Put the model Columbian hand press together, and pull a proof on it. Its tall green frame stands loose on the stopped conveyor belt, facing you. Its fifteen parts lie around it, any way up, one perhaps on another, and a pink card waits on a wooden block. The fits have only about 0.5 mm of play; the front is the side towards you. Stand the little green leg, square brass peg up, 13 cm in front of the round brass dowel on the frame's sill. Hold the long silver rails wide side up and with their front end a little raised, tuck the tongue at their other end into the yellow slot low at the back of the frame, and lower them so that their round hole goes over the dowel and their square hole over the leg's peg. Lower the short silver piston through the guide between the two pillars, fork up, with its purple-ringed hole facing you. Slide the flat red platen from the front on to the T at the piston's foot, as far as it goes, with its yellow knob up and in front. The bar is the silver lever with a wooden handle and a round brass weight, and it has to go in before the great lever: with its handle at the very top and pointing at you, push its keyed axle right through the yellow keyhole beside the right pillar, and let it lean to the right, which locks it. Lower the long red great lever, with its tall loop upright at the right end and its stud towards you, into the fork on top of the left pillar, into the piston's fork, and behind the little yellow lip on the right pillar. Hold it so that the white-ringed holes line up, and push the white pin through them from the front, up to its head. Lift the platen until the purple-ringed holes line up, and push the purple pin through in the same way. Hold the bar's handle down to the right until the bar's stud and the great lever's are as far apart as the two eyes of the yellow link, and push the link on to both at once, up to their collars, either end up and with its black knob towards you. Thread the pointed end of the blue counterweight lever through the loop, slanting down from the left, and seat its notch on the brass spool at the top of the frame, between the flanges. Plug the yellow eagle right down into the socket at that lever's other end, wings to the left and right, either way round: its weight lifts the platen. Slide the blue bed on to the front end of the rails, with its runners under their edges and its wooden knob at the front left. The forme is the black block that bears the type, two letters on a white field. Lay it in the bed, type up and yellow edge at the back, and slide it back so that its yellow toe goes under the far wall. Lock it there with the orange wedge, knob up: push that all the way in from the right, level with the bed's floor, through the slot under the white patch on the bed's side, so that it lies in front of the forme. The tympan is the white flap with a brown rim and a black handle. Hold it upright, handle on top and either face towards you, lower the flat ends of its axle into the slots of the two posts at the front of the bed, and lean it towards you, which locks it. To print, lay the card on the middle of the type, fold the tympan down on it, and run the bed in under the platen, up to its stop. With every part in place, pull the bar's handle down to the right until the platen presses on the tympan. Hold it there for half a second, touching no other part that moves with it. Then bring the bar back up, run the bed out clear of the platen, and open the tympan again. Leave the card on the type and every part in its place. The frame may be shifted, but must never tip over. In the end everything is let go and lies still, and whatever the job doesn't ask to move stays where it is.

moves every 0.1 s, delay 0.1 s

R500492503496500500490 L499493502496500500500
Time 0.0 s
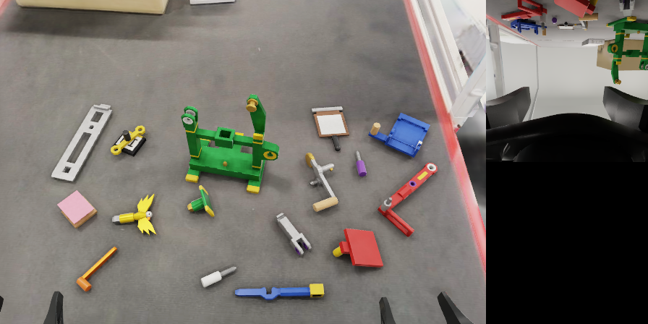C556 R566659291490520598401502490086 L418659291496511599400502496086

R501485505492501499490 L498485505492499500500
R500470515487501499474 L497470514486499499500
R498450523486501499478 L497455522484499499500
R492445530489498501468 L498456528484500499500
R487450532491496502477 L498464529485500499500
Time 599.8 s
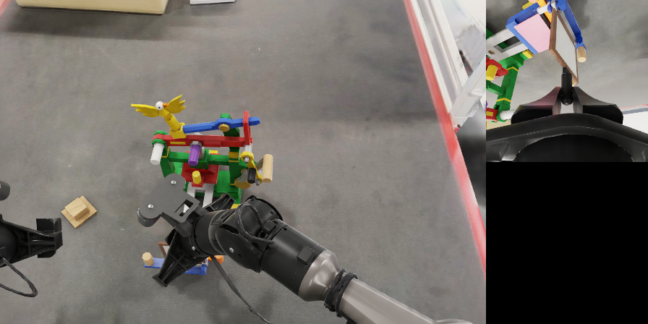C556 R472653314451583527448497414013 L417644314497574567400500496085

R500500511494505505500
R500500509495504504500
R499501507496503503500
R499501506498502502500
R499500505
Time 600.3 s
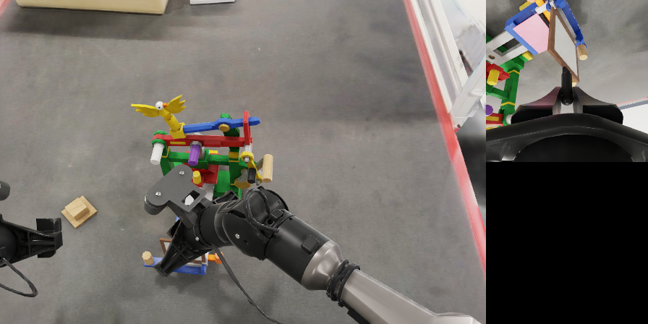C556 R473653316449582525446492416013 L417644314497574567400500496085

R499501505
R499501505
R499501504
R499500503
R500500502
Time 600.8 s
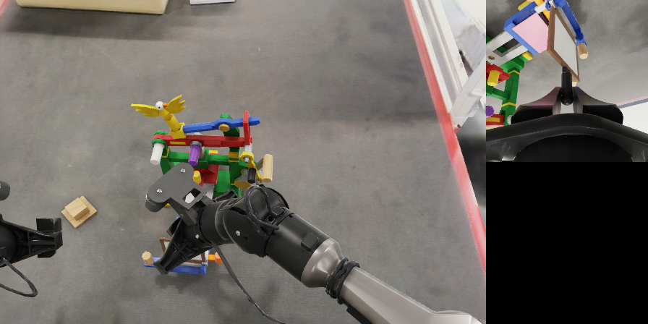C556 R472653316448582525445490417013 L417644314497574567400500496085

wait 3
R499499500501500500500
R498498500502500500500
R499499505498503501514
R501501510493506503507
R502503515487510505500
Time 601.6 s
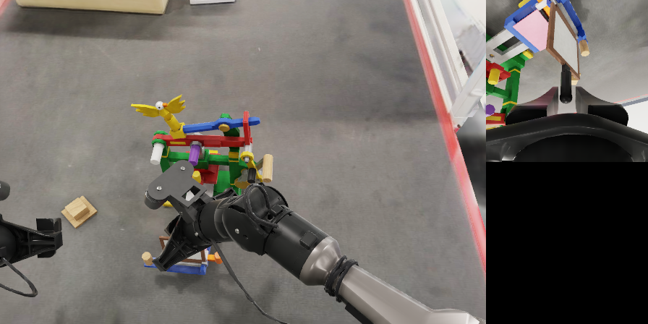C556 R472652319447581526443489419023 L417644314497574567400500496085

R503507516483512506500
R502508508486509504500
R501509505490508504500
R500509503492508504500
R500508503493508504500
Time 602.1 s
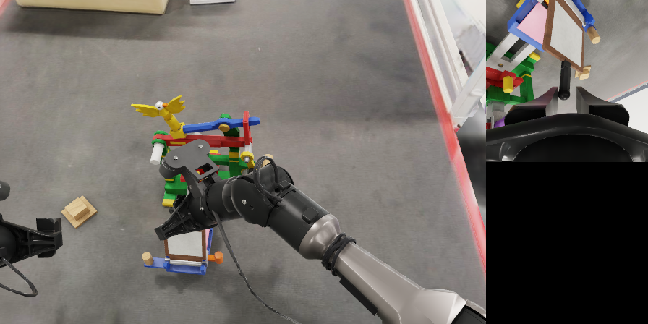C556 R473654326444580523434474430021 L417644314497574567400500496085

R501510503494508504500
R501510501495506503500
R500508501496507503500
R500507502496508503500
R500507503495509504500
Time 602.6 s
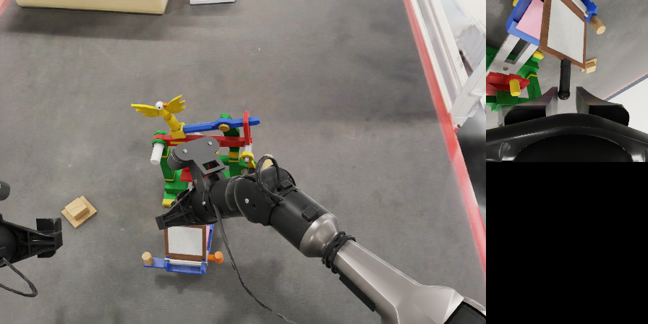C556 R473655329442577527428467439021 L417644314497574567400500496085

R500507502496508503500
R500506499497504501500
R501505497
R501505495
R501504495
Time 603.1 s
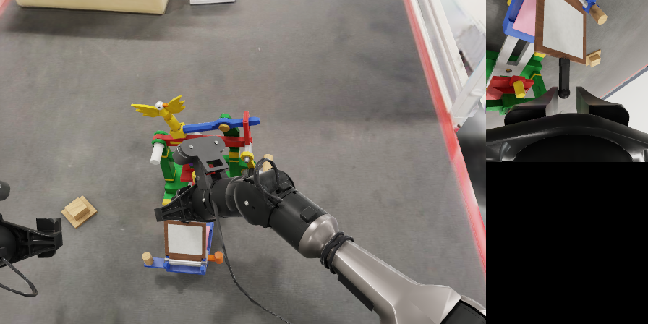C556 R473656331441575529425463446021 L417644314497574567400500496085

R501504495
R500503496
R500502496
R500501497
R499501497
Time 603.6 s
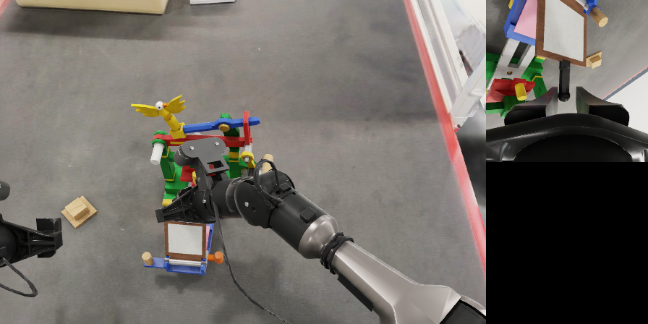C556 R473657331442576529424463446021 L417644314497574567400500496085

R499500497
R499500497
R499500498
hold
hold
hold
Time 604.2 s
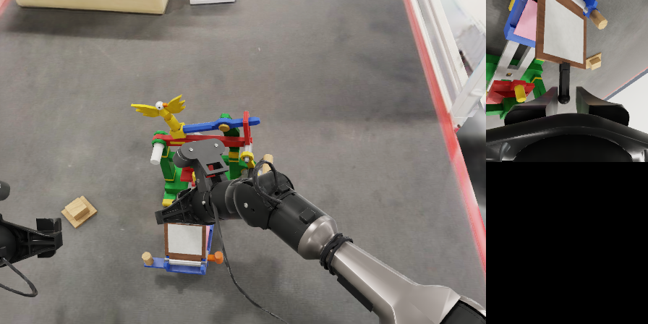C556 R473657330442576528424463446021 L417644314497574567400500496085

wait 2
R500499500501500501495
R500499500501500501495
R500499500501500500495
R499497501501500501495
R499496501501500501495
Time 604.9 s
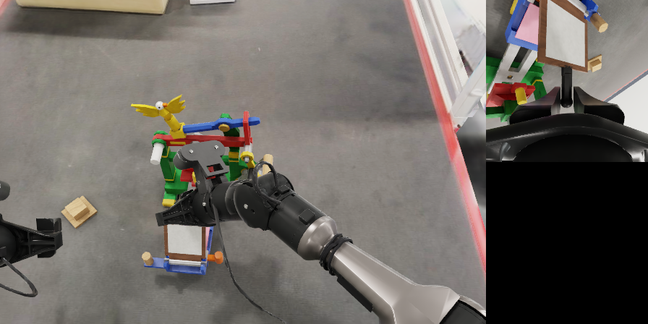C556 R474658330443577528424463446014 L417644314497574567400500496085

R499497501501500501495
R499497501501500501495
R499497501501500501495
R499497501501501501509
R500498501
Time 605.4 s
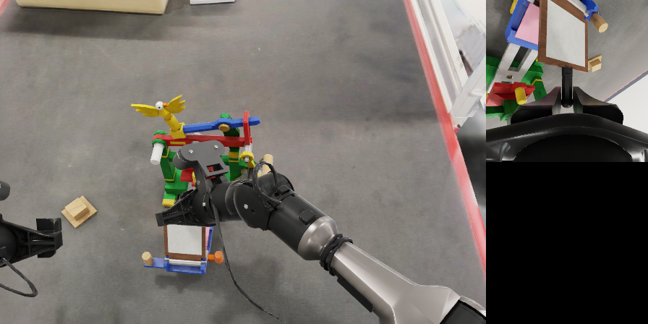C556 R474658330442577528424463446014 L417644314497574567400500496085

R500498501
R500498501
R500498501
hold
hold
hold
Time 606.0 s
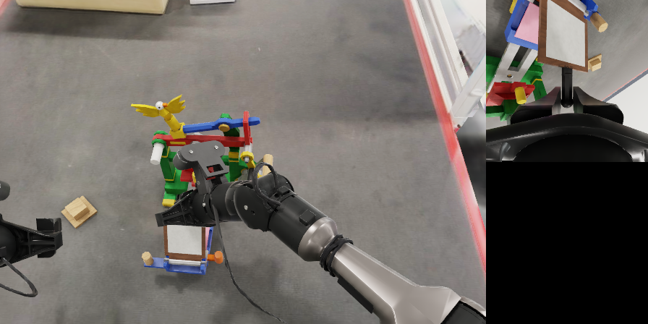C556 R473658330442577528424463446014 L417644314497574567400500496085

hold
hold
R499506505499503500500
R498512509499507500500
R498515515499513501500
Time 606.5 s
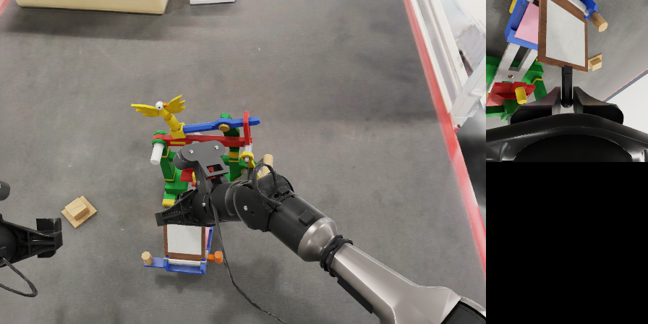C556 R473658330443576529424463447014 L417644314497574567400500496085

R499518521499518502500
R500516523500519502500
R499513523502519501500
R502516520502518497500
R505519519502517494500
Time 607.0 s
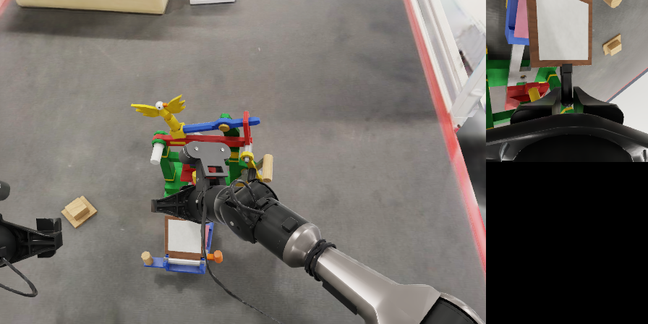C556 R473662336449575542414460468014 L417644314497574567400500496085

R507521519503518491500
R509522520503518488500
R510522518504516487500
R511520515504513486500
R512518513504511486500
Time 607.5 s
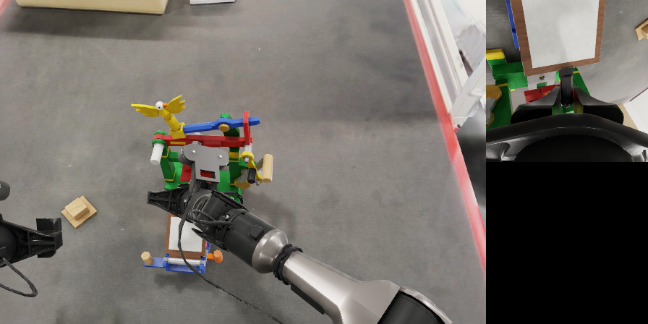C556 R474669342469578555406468492014 L417644314497574567400500496085

R513518513504511485500
R513521512504510483500
R513522510504509482500
R512521509504508482500
R513518508504507483500
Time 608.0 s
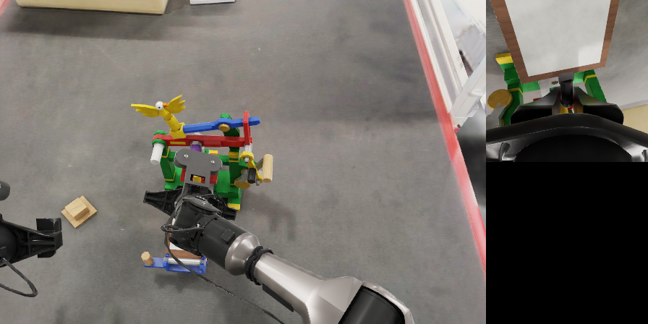C556 R475675345484579559402478503014 L417644314497574567400500496085

R511514505504504485500
R510511503504502487500
R509510502504501487500
R508510501504501488500
R507510501503501488500
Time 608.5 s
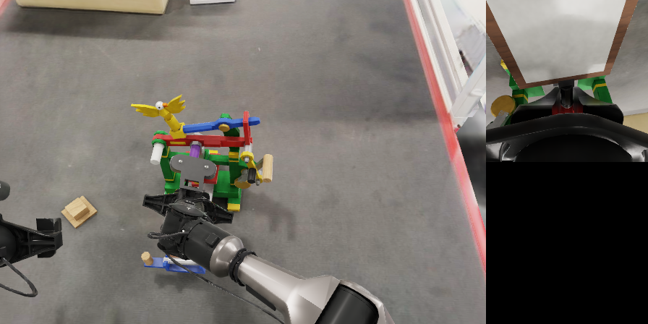C556 R475680346493580560401486507014 L417644314497574567400500496085

R506507500503501489500
R506504500503500490500
R506501500504499491500
R506500499504499491500
R506500499504499491500
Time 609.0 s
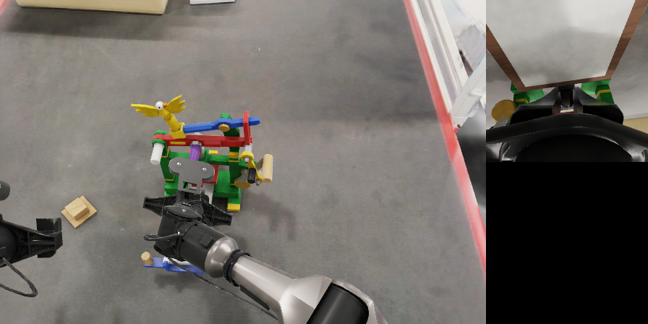C556 R475683346496580560401489509014 L417644314497574567400500496085

R506500499503499491500
R506500500503499492500
R506500500501500494500
R506501500501500496500
R506501500500500497500
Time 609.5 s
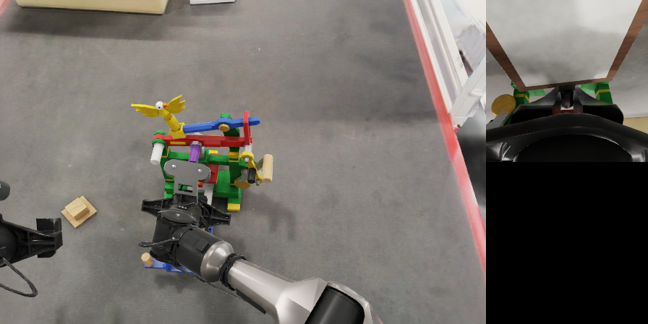C556 R475682346499578562400494507014 L417644314497574567400500496085

R505502500
R505502500
R505502500
R504502500
R503501501
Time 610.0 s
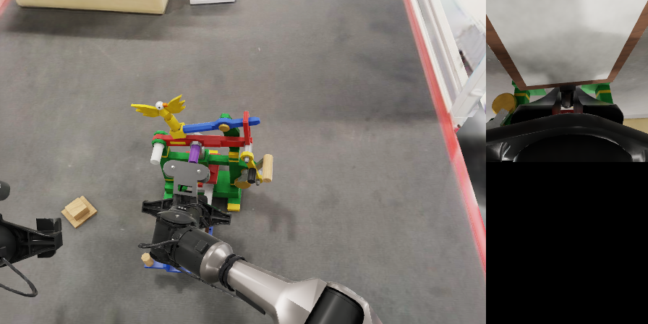C556 R475682346500578562400495506014 L417644314497574567400500496085

R502500501
R502499501
hold
R502499501500501501514 L495509501501499504495
R502499501500502501510 L489517502502498509495
R500498501500501501510 L485528505507499513495
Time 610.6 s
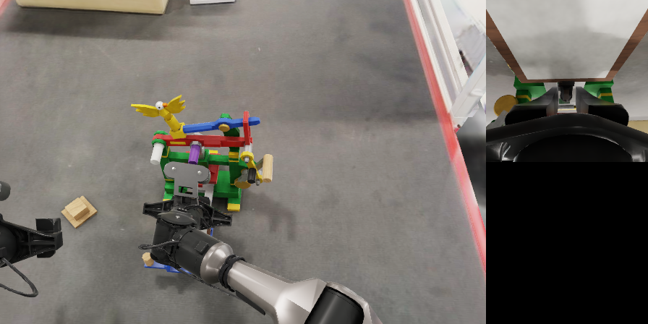C556 R476683345501579562400497506022 L417646314496574567400498496082

R500496502500501502506 L483534508511500516495
R501492495499502502500 L494537507513505514495
R502487488 L506536505512510511495
R502487486 L512526503510511508495
R505484488501500499500 L518524498507513504495
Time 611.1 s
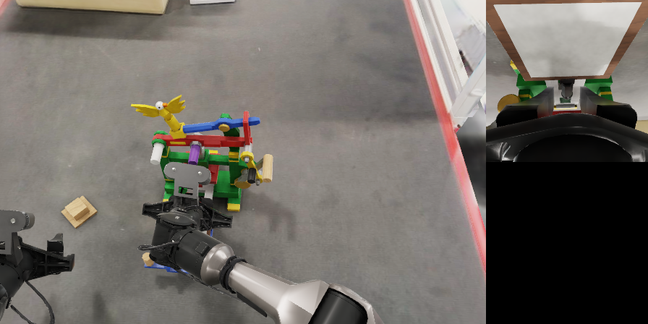C556 R476681343501579561400496507030 L413662315486564575402481498073

R507482490502499497500 L524526493505515502495
R509481493503499496500 L527529490503515500495
R516476497506498493500 L528529486501515499495
R523473500508496489500 L529528483500515498495
R527471503510495488500 L530529481499515497495
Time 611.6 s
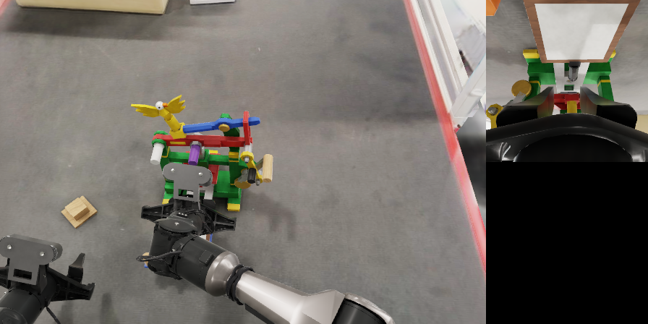C556 R480672339503576564400500504030 L422674311502561580404480518063

R531471507511496487500 L528526481498514495495
R533471509511497487500 L526524482497513495495
R535471511511498487500 L525524483496513495495
R528480510508500490500 L518519487496509496495
R530481513509501490500 L518513491497509495495
